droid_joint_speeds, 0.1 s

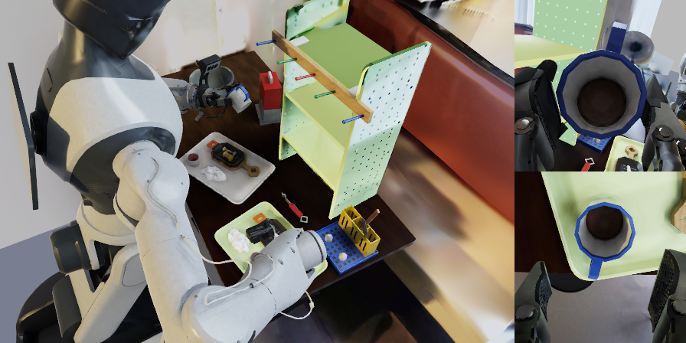R joints -20 7 -5 -120 -57 -49 22, 231 -335 98, 0 34 -94, 100 -1 0, 77. L joints 97 -50 -72 -114 48 -38 24, 341 95 339, 46 -79 40, -89 -40 22, 58. Camera -40 -735 1077, 31 57 -76, 88 -47 0

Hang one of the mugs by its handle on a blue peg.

[0.00, 0.00, 0.00, 0.00, 0.00, 0.00, 0.00, 0.35, -0.05, -0.28, 0.00, -0.11, -0.20, 0.12, 0.18, 0.85]
